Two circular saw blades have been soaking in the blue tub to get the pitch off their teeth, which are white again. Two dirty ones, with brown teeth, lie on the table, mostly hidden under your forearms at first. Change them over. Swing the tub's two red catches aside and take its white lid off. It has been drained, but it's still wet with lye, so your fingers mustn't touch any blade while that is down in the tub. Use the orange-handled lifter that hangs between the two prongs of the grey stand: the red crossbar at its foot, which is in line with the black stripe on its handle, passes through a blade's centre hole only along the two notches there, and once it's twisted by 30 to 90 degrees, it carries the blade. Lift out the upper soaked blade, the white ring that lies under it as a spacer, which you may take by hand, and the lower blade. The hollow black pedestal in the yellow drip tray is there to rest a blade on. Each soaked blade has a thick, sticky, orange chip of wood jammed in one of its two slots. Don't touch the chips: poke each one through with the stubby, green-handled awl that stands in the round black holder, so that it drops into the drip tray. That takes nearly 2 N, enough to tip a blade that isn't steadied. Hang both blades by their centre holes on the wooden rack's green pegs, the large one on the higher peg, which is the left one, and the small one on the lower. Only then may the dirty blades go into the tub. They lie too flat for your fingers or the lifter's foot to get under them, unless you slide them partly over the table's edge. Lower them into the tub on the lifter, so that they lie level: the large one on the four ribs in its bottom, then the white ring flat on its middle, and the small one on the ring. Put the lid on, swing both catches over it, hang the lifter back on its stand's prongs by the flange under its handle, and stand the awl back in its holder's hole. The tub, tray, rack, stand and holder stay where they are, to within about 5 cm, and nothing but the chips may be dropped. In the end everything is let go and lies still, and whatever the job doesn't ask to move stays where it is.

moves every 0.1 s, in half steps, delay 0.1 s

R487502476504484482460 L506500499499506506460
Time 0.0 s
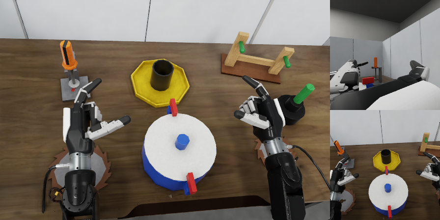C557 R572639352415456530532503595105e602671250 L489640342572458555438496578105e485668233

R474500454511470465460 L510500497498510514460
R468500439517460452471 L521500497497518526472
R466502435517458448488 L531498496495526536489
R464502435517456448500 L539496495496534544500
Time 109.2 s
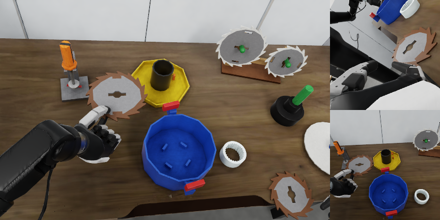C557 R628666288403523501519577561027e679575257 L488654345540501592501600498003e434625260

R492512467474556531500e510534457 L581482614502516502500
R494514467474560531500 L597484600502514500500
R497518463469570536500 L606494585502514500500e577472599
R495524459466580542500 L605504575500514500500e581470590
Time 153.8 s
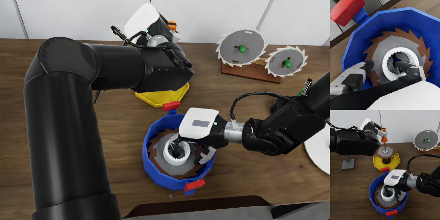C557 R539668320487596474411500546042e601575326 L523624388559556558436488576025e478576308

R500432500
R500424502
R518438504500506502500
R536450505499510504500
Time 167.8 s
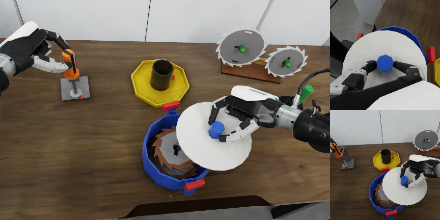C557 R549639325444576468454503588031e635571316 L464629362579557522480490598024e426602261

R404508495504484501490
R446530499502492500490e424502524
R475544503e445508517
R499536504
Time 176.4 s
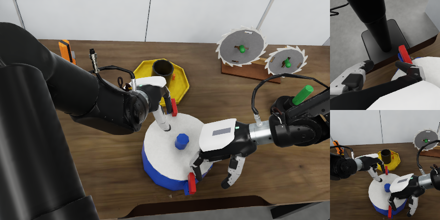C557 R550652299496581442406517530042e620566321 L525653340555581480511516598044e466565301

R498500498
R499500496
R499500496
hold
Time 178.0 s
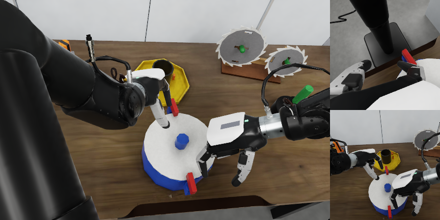C557 R553644299496580440407519531052e625559317 L522643338555581481512515598053e465554296

R586496592504532501500e605512454 L376504445498506500500
R601510606502540500500 L363514439496502499500
R605516607500540500500 L360522435494500501500
R601516601502536498500 L390518449e403526412
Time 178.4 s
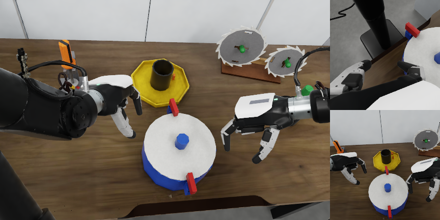C557 R565642313486580442413518546052e639559310 L504642330553582478519514597053e451552286

R600516596502534498500e570538461 L416514462498498500500e421530425
R577512573500526498500e557540469 L456508484
R555510554502520500500 L478504495
R526504528502510500500
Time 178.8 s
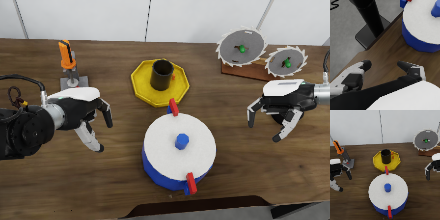C557 R583645330475581446425519563052e652564303 L488645321552582476519516597053e437555273

R509500509
hold
hold
hold
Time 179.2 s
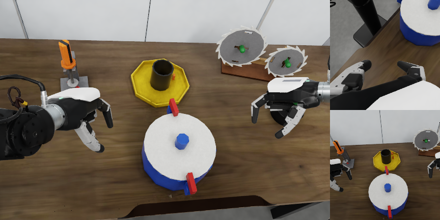C557 R586645334473581448428518566052e653566302 L488645321552582476519516597053e437555273

hold
hold
hold
hold
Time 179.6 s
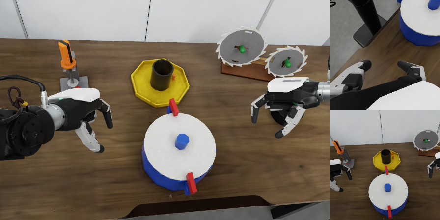C557 R586645334473581448427518566052e653566302 L488645321552582476519516597053e437556273

hold
hold
hold
hold
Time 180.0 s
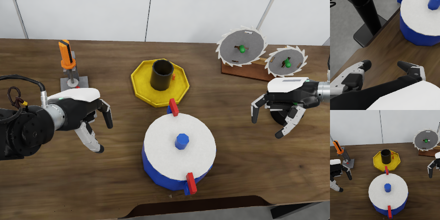C557 R586645334473581448427518566052e653566302 L488645321552582476519516597053e437556273

hold
hold
hold
hold
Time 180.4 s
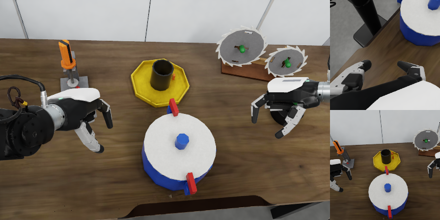C557 R586645334473581448427518566052e653566302 L488645321552582476519516597053e437556273

done
